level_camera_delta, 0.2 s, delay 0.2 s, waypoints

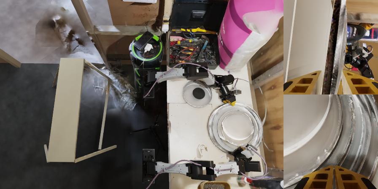R 649 1283 -13, 47 69 55, 76 0 -65, 0. L 618 1282 281, 40 13 -91, 14 -99 -8, 23. Camera 1326, 0 96 27, 100 0 0

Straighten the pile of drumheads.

R494518492496504505500 L504496492534503506532
